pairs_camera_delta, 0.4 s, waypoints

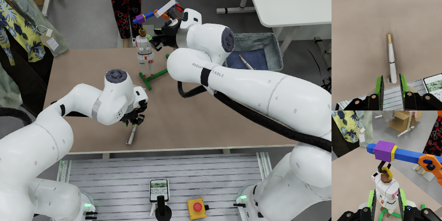R -47 -286 958, -66 -27 70, 64 -69 34, 40. L -153 58 1093, 0 48 88, 97 21 -12, 30. Camera 1093, -1 -45 -89

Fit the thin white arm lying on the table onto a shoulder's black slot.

R: position x=+0 y=+0 z=+0 | L: position x=+4 y=+37 z=+68 rotation rx=+0.2 ry=+0.0 rz=+0.0 grip=+1
